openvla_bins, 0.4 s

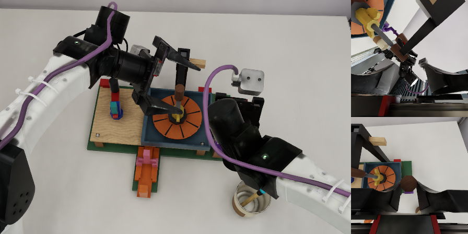R 122 -2 795, 9 -54 84, 99 13 -3, 44. L 18 -57 732, 88 23 42, 37 -88 -29, 91. Camera 863, 4 -44 -90

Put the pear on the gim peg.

129 129 132 126 130 126 0 128 128 128 128 128 128 255
